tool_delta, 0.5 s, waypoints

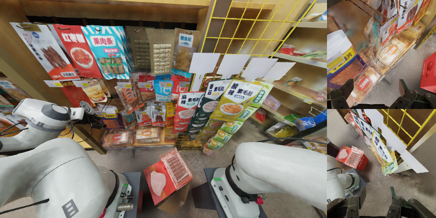R 555 26 304, -24 95 20, 63 0 77, 49. L -419 547 407, 37 83 41, 75 0 -66, 88. Camera 1217, 2 70 72, 100 -3 0

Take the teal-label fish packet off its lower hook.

R625355508518484430501 L477496594502584499500
